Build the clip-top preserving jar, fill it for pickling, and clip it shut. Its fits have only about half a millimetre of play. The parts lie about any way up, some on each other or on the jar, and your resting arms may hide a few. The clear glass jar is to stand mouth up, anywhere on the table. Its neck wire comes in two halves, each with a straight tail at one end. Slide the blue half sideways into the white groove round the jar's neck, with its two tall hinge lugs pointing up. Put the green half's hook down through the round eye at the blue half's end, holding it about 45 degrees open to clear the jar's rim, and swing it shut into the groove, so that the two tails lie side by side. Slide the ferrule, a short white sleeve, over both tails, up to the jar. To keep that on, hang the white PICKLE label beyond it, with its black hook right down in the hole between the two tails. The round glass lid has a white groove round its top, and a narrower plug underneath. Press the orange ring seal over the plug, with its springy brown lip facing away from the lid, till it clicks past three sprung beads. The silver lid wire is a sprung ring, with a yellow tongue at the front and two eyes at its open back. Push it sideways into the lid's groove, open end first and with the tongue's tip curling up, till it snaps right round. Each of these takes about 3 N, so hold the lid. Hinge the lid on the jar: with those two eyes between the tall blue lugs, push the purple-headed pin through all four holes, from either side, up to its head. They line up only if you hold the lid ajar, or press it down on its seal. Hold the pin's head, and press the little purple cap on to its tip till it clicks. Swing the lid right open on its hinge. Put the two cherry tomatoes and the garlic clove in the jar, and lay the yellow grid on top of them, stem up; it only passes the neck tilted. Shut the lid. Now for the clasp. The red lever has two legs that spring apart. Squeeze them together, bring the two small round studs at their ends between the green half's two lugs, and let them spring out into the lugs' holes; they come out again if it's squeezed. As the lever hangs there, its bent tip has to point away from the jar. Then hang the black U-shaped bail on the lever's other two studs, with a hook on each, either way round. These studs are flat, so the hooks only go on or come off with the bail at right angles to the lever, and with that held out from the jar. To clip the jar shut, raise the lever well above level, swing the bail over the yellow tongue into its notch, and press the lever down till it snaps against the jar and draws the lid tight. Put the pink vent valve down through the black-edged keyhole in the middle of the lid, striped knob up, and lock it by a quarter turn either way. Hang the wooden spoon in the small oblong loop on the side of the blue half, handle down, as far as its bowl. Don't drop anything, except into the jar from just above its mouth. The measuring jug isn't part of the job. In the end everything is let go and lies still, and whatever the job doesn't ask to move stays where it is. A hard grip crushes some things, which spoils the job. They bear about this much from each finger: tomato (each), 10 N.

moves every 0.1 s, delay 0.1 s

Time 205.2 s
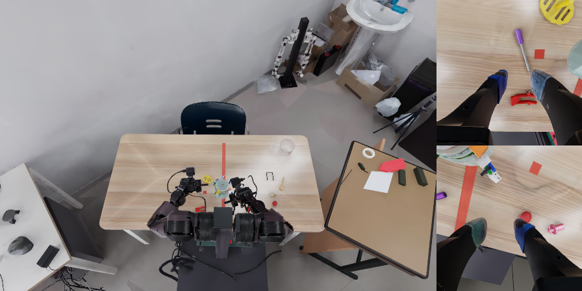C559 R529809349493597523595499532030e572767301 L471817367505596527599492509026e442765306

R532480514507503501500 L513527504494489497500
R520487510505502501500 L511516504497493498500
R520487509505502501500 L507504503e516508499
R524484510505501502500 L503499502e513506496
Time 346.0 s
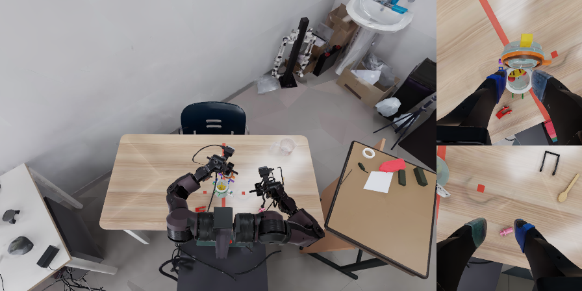C559 R557793360490591541597500523030e593750294 L512782384519591536586502450028e459753338

L508496505
L508496503499500501500e502484511
L508497503498500501500e500482512
L504495507
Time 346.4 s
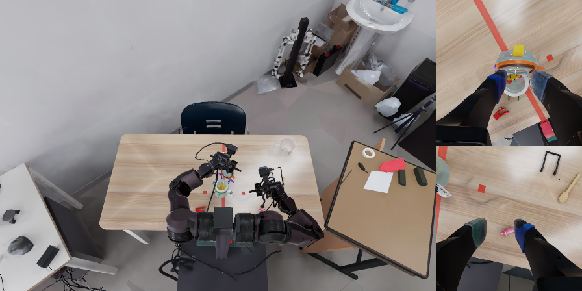C559 R557793360491591541597500523030e592750294 L516781384518593532586501449028e461749341

L502495507
L503497501
L502498500e499493504
Le498493503
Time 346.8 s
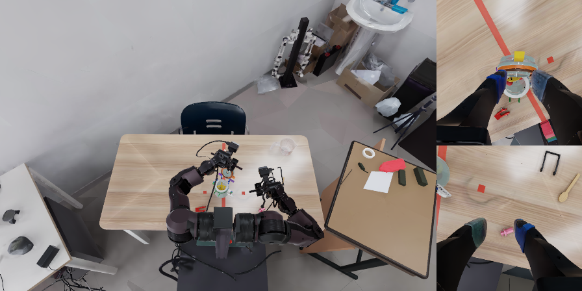C559 R557793360491591541597500523030e592750294 L517780386518593533586501449028e462746343

L499499501
L497499502
L497500501
hold
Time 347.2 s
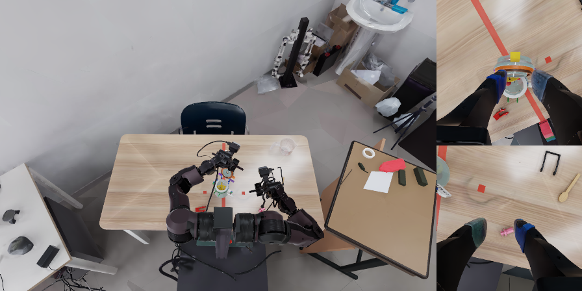C559 R557793360491591541597500523030e592750294 L517780386518592534586502449028e462745343

hold
hold
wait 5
L501507502
L502514504
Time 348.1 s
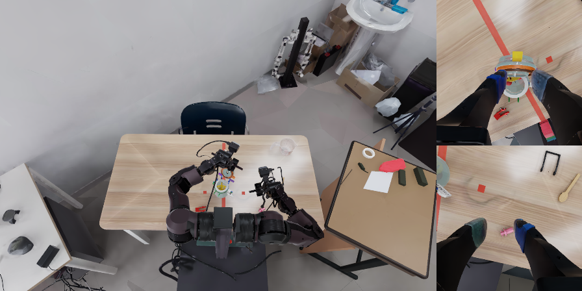C559 R557793360491591541597500523030e592750294 L517780387518592535586502450028e462745343

L502513502
L502513500
L503511502e499498501
L502513501500501499500e498497501
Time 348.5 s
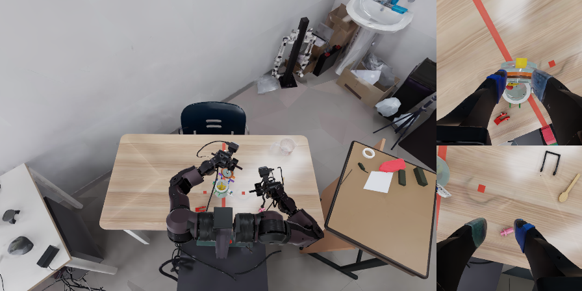C559 R557793360491591541597500523030e592750294 L517785388518592534586501450028e462746343

L500509501
L499506504
L500507503
L501505500
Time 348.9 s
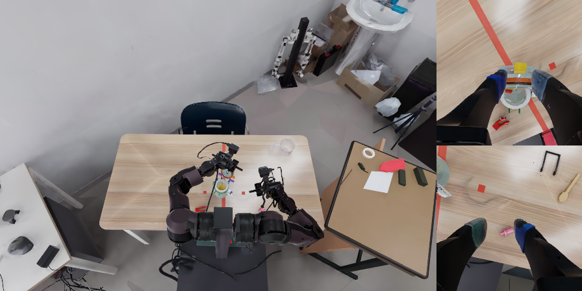C559 R557793360491591541597500523030e592750294 L517788389518592535587502450028e462746343

L502506500
L503508500
L503507499
L502504498
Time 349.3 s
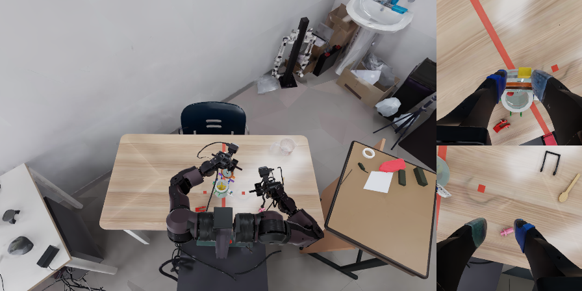C559 R557793360491591541597500523030e592750294 L517789390518592535587502450028e462746343

L502502498
L502502499500500500495
L502502499500500500495
L502502498499501500495
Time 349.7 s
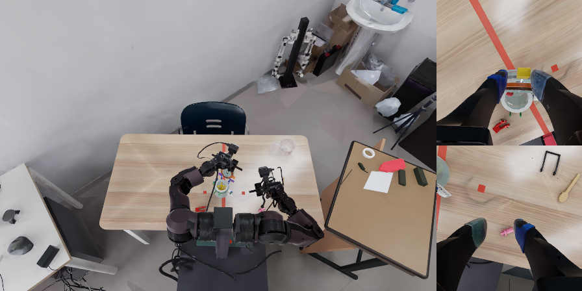C559 R557793360491591541597500523030e592750294 L518789390519592535587501450024e462747343

L501501499499500500495
L500500500500500501495
L500500500500500500495
L500500500500500500495
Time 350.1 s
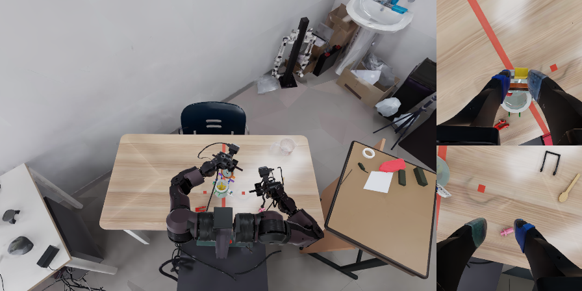C559 R557793360491591541597500523030e592750294 L518790389519592535586501450018e463747343

hold
hold
hold
hold
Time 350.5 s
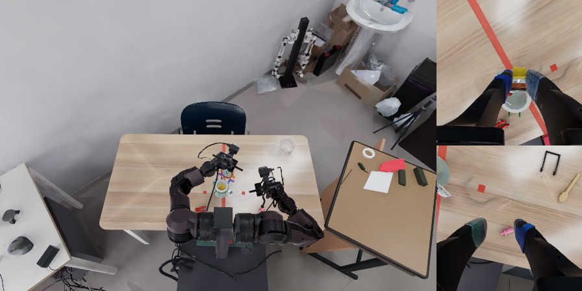C559 R557793360491591541597500523030e592750294 L518790389519592535586501450015e463747343

hold
L500500500500500500495
L500500500500500500495
hold
L500500500500500500509
hold
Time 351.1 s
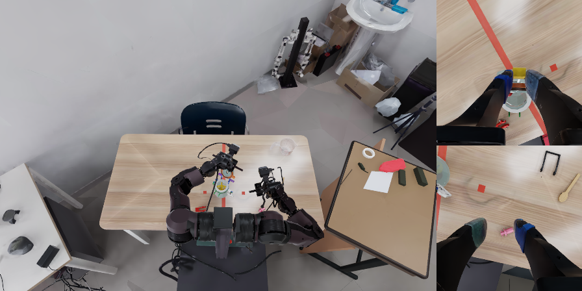C559 R557793360491591541597500523030e592750294 L518790389519592535586501450014e463747343

hold
hold
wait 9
L496496493505500496500
L493492486511501493500
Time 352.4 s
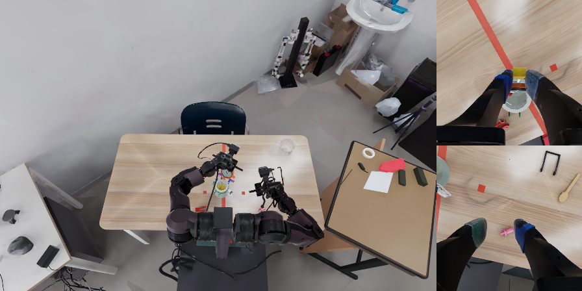C559 R557793360491591541597500523030e592750294 L518789388520591536587501450014e460748341

L489494481514501492500
L486496481514500491500
L486499480515501491500
L486501479515500491500e473523460
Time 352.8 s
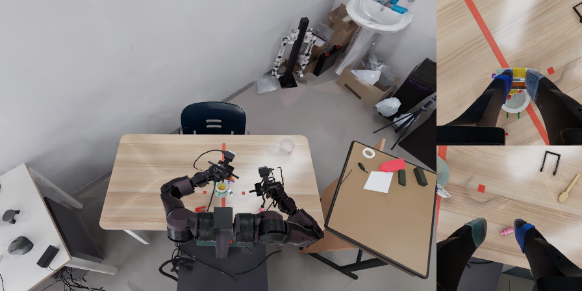C559 R557793360491591541597500523030e592750294 L514787382531579553586501449014e449753332

L486504478514500492500e477524455
L487507477513500491500
L487510476513500491500
L487512477513500492500
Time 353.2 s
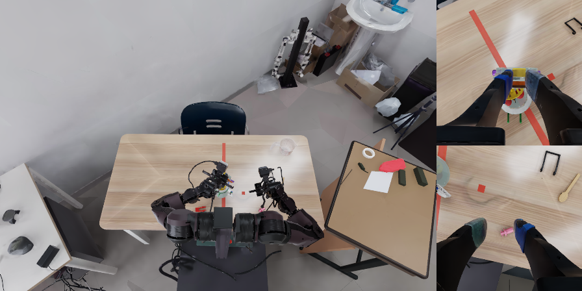C559 R557793360491591541597500523030e592750294 L510787375540560569586500449014e440760317

L487515478513500492500
L487517478512500493500e491505453
L488519479512500493500e496505456
L489521480512499492500
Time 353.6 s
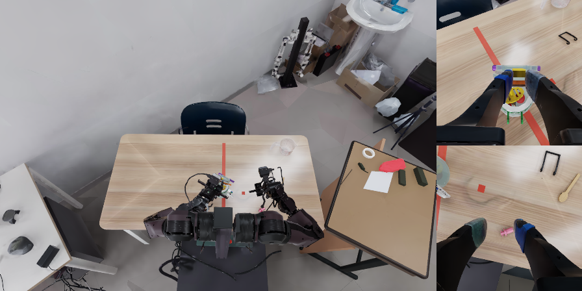C559 R557793360491591541597500523030e592750294 L506791368547538580586501449014e436761302

L491524481512499492500
L492524484512499492500
L493523488511499493500
L496519492509499494500
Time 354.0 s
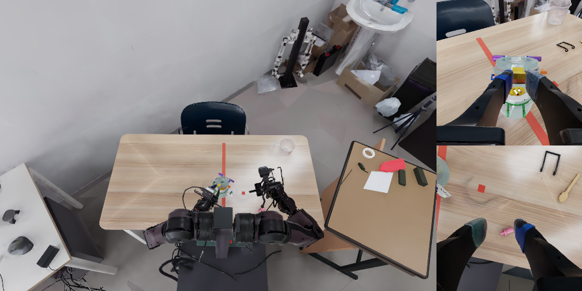C559 R557793360491591541597500523030e592750294 L502799363550517585586500449014e437763293

L498514495508500495500
L499507497505500497500
L500505498505499498500
L500505499506499497500
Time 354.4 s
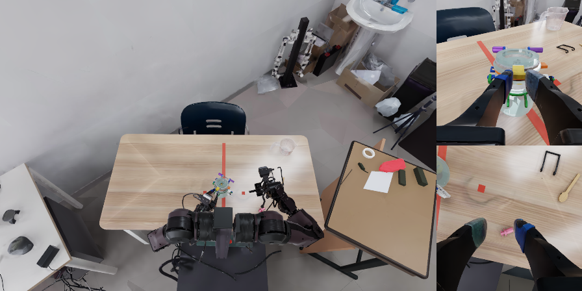C559 R557793360491591541597500523030e592750294 L501803361550507586586501450014e441766291

L500507499505500497500
L500506500505500497500
L500505500505500497500
L501505500505500497500
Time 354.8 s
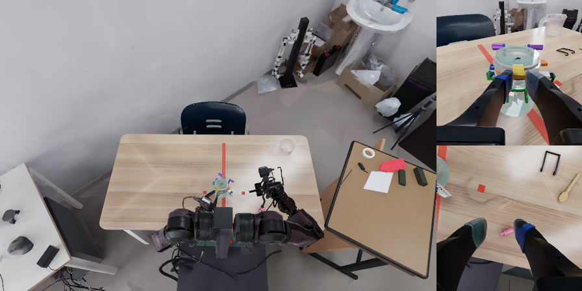C559 R557793360491591541597500523030e592750294 L501806360550500586586500450014e445768291

L501502500504500498500
hold
hold
hold
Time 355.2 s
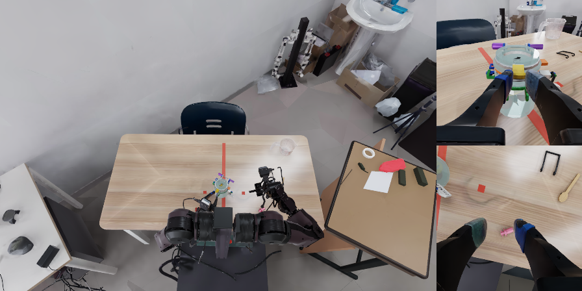C559 R557793360491591541597500523030e592750294 L501807360550497587587500450014e447769292

hold
hold
hold
hold
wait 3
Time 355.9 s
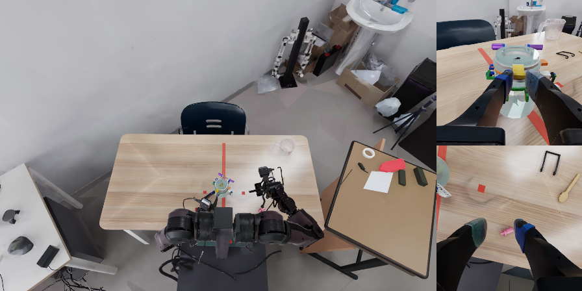C559 R557793360491591541597500523030e592750294 L501807360550496586587500450014e447769292

hold
L500500500500500500514
L500500500500500500507
hold
hold
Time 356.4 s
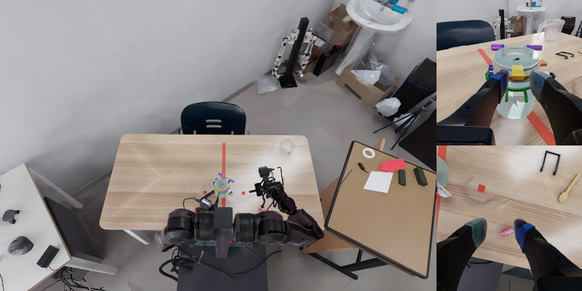C559 R557793360491591541597500523030e592750294 L501807360550496586586500450022e447769292

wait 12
L497500495
L494500490
L488502481
L482504473
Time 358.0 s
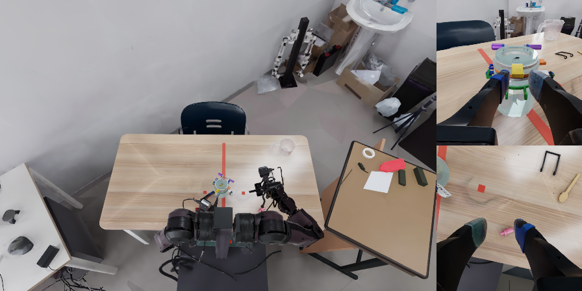C559 R557793360491591541597500523030e592750294 L499807357551495586586500449022e445768291

L481509477496507504515
L482512484494513507515
L480512492495515510508
L481512494495516510500
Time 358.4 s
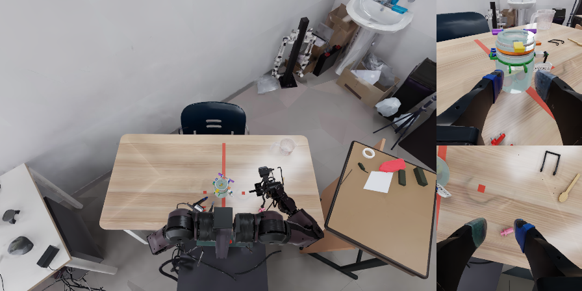C559 R557793360491591541597500523030e592750294 L492811350561504579579502439036e438764290

L480513495495516510500
L479513495495516510500
L478515495495516511500
L479514496495516511500
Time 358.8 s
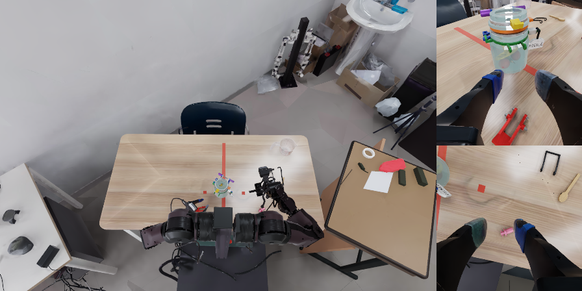C559 R557793360491591541597500523030e592750294 L486816347576517562562504422036e432759295

L479514497495516511500
L478513497496516510500
L478513497496516510500
L479513498496516510500
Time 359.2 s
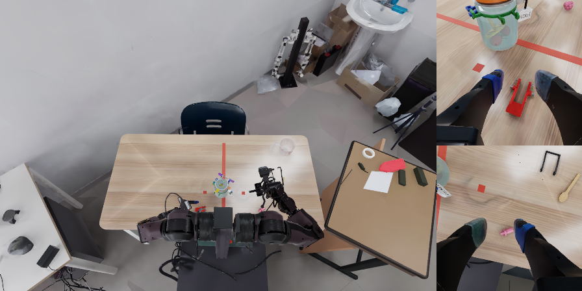C559 R557793360491591541597500523030e592750294 L478822344585533541542504409036e430756300

L481511499496514509500
L484509500497511507500
L488507500498510505500
L495504500499506503500
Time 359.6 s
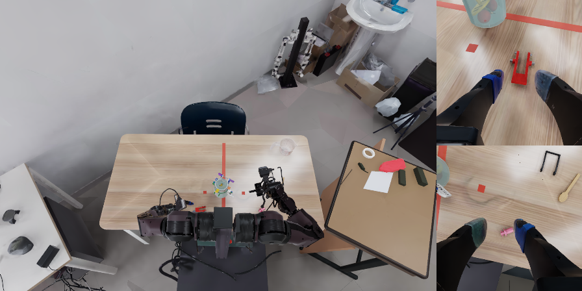C559 R557793360491591541597500523030e592750294 L471826343587544524526503403036e430755306

L497503501499505502500
L497504498498505502500
L495505498498505503500
L496504498498506503500
